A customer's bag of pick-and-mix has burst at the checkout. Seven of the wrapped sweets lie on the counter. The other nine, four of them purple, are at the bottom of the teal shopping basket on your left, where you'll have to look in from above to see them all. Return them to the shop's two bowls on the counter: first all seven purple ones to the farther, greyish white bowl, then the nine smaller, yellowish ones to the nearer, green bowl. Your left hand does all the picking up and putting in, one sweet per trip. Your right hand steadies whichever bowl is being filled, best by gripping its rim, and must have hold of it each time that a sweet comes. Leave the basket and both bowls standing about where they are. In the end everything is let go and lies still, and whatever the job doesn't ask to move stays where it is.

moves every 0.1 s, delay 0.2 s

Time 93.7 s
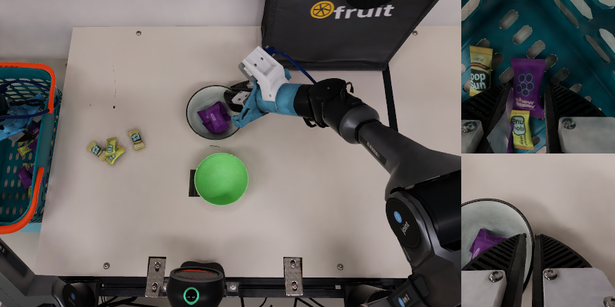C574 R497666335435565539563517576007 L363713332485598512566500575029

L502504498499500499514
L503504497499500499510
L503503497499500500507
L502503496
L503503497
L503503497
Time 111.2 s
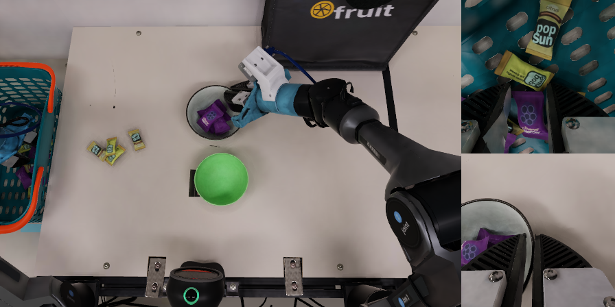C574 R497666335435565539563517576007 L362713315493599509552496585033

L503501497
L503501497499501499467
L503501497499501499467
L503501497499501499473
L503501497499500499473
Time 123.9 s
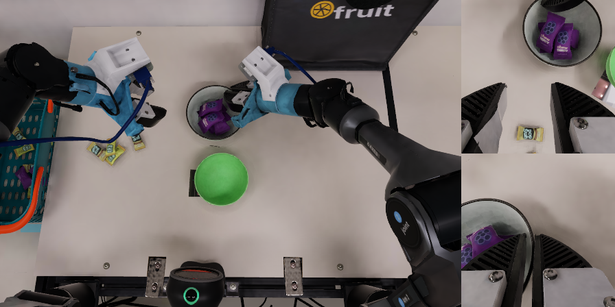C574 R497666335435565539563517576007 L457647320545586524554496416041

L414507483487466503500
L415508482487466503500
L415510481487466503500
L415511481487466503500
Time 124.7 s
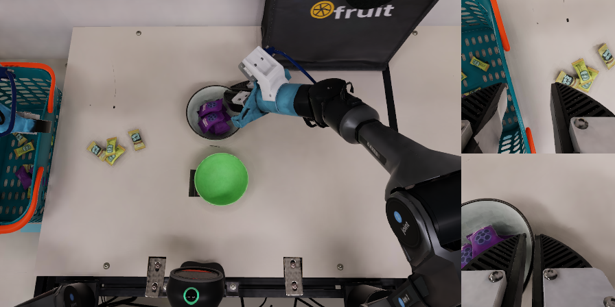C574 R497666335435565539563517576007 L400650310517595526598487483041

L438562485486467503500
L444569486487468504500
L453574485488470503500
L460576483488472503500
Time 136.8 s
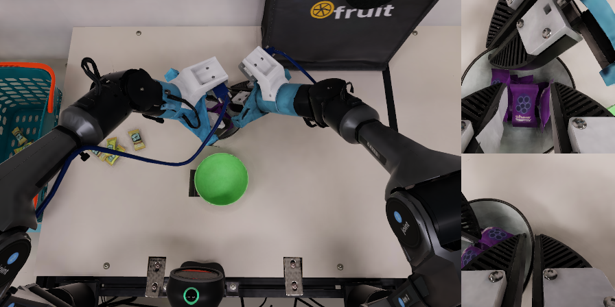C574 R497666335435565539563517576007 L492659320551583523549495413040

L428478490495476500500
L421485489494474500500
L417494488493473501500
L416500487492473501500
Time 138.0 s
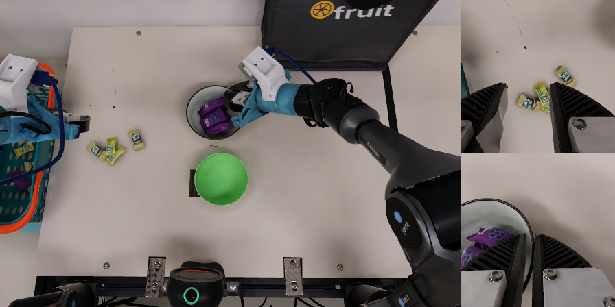C574 R497666335435565539563517576007 L420646312520588542596489475040

L422529484490473501500
L425537484490473500500
L431549485490474501500
L435557487490474502500
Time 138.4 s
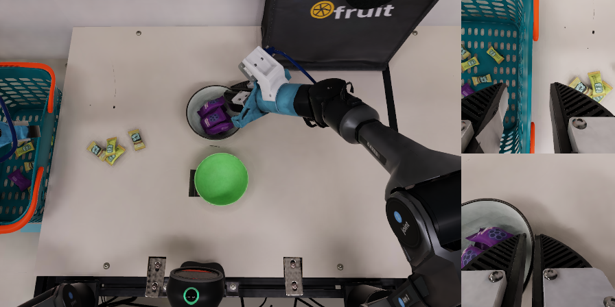C574 R497666335435565539563517576007 L394652306507592538599490507040

L442565487491476502500
L449572484491477501500
L456573483491479501500
L461572483492480501500
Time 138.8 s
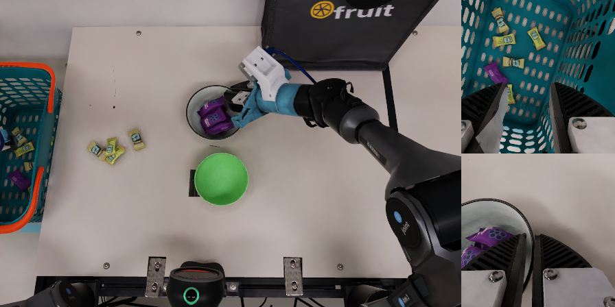C574 R497666335435565539563517576007 L374669302496596529594493534040

L468563484494483502500
L474554486495486501500
L481541488496490501500
L486531490497492501500
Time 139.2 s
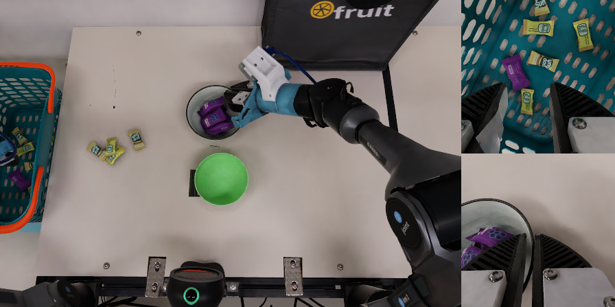C574 R497666335435565539563517576007 L363690298491598519586498552040

L490518495499495501500
L493510497500497501500
L495506498
L495505498
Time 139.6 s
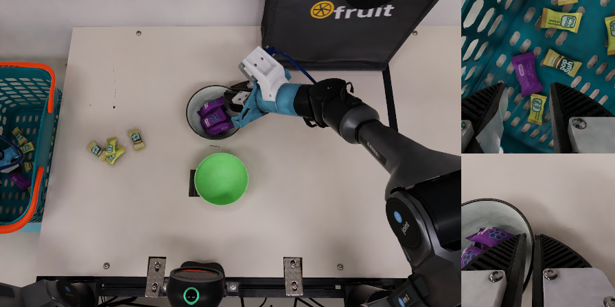C574 R497666335435565539563517576007 L359698296489598515582500557040

L496505498
L496505498
L497504499
L498503499
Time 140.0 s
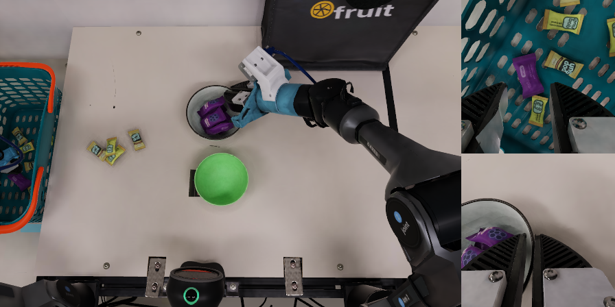C574 R497666335435565539563517576007 L359699295489598515582500558040

hold
hold
hold
hold
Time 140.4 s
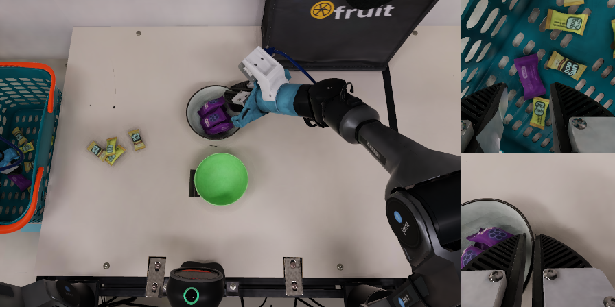C574 R497666335435565539563517576007 L358700295489598515581500559040

L499512501500500500509
L497524501500500500509
L497532502500500500505
L497533502
L498527503
L498520504
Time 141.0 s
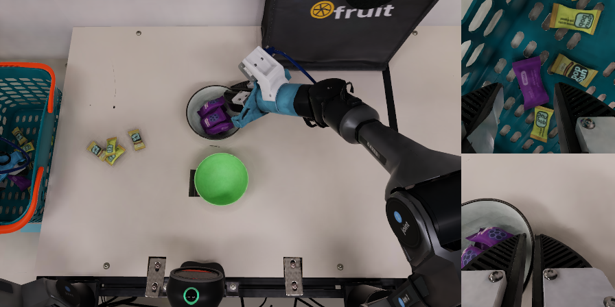C574 R497666335435565539563517576007 L358707295489598515581501559048

L498510503
L499504502
L500502501
L501502500
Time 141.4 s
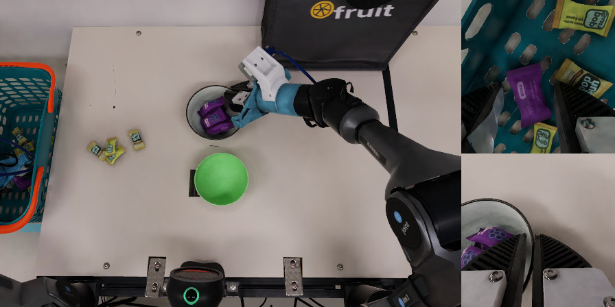C574 R497666335435565539563517576007 L357713296488598515581501559048

L501503500
L501503500
L501502500
L502502499
L502502499
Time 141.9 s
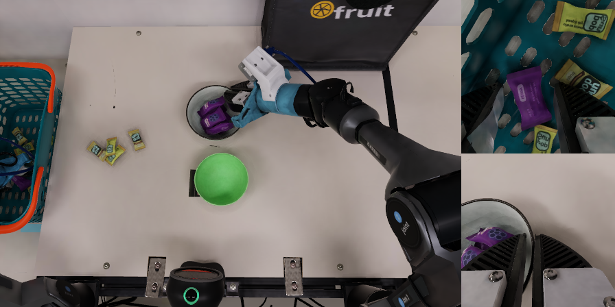C574 R497666335435565539563517576007 L356713296488598516581501559048

L501502499
L501502499500500500460
L501502499500500500460
L502502498499500499466
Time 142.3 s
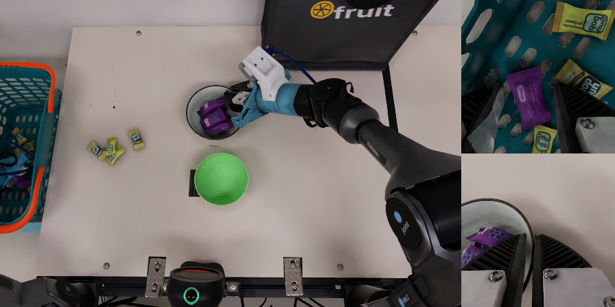C574 R497666335435565539563517576007 L356713297488598516581500559041

L503502497499500499471
L503502497499500499471
L503502497499500499471
L503502497
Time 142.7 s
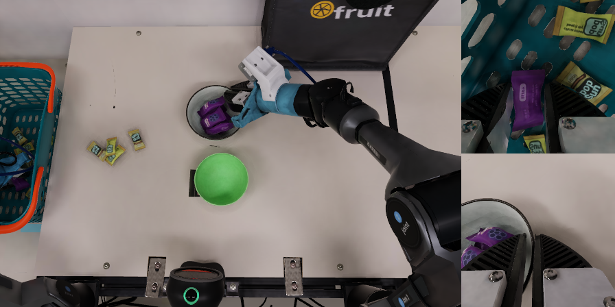C574 R497666335435565539563517576007 L356713297487598517581501559029

L503502497
L503502498
L502502498
L502501498
L502501498
L502502498
L502501498
L502502498499500499514
L502503497499500499510
L502503497499500499507
L503503498
L503503498
L503503498
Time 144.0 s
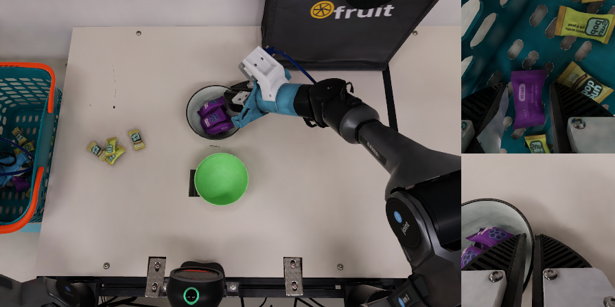C574 R497666335435565539563517576007 L356713297487598516580501559039

L503503498
L503503498
L503503498
L503503498
L503503498499500499461
L503503498499500499461
L502503497499500499470
L502503497499500499470
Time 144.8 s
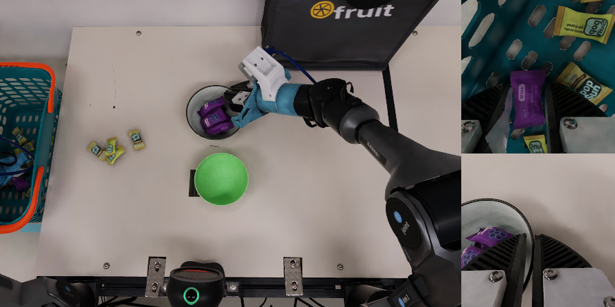C574 R497666335435565539563517576007 L356713297487598517581501559031

L502503498499500499470
L502503498
L502503498
L502503498
L502503498
L502503498
L502503498
L503503498
L502503498
L506491500500502499490
L510479502500503499490
L520456506501505498490
L526432513504507498490
L528415521507509500490
L530410523509510500490
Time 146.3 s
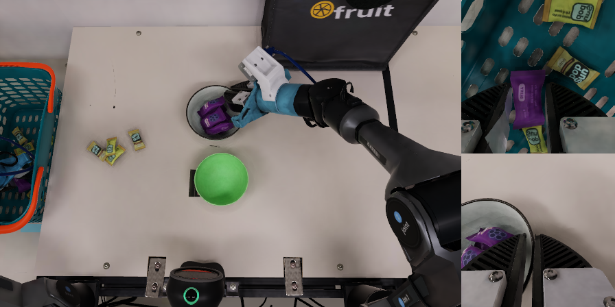C574 R497666335435565539563517576007 L361708296491598515582499557031

L535411522509510499490
L539412521509511498490
L544414522510512498490
L549416524511513498490
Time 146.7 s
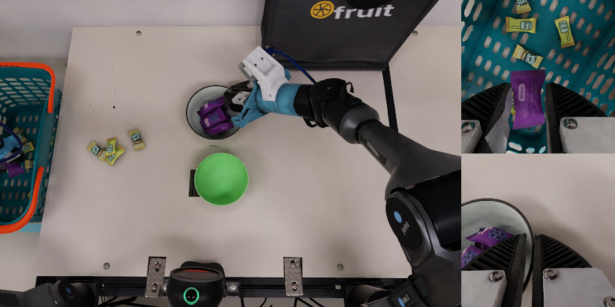C574 R497666335435565539563517576007 L371683301496598522587493548031

L560426523511514498490
L569435522511515497490
L577449521510515495490
L582458520510514494490
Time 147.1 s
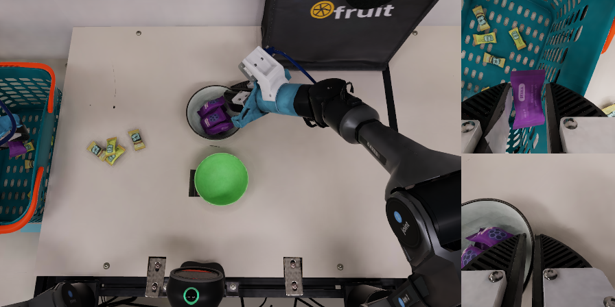C574 R497666335435565539563517576007 L388661308503595530594487533031

L585466520510514494490
L587471519510514494490
L588475518510514493490
L587476520511514493490
